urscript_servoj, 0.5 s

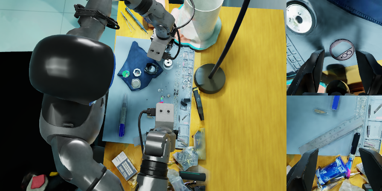R joints -82 -47 64 -28 62 75 21, 211 -37 84, -1 27 -96, 100 0 -1, 54. L joints 93 123 66 1 -6 -6 -43, 203 280 14, 0 0 -100, -94 35 0, 42. Camera 165 -155 915, -2 27 -96, 100 6 0
servoj([-1.4263, -0.8216, 1.1166, -0.4857, 1.0907, 1.3009, 0.3600]) # right
rq_move(87) # right
servoj([1.6315, 2.1519, 1.1436, 0.0250, -0.0980, -0.1023, -0.7546]) # left
rq_move(125) # left

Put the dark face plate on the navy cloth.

rq_move(88) # right
servoj([1.6318, 2.1523, 1.1434, 0.0274, -0.0978, -0.1074, -0.7534]) # left
rq_move(193) # left
